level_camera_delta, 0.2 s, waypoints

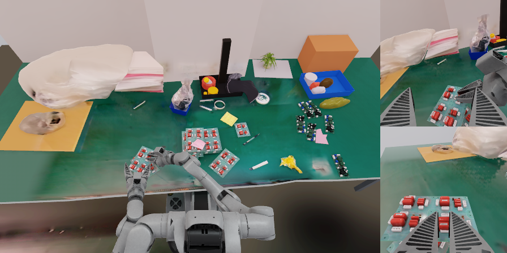R -313 1297 654, -78 54 33, 39 1 92, 21. L -330 1138 523, -17 36 92, 96 26 7, 119. Camera 1384, -2 82 57, 100 3 0

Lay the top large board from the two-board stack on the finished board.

R489524504500499499493 L500500500500500500500
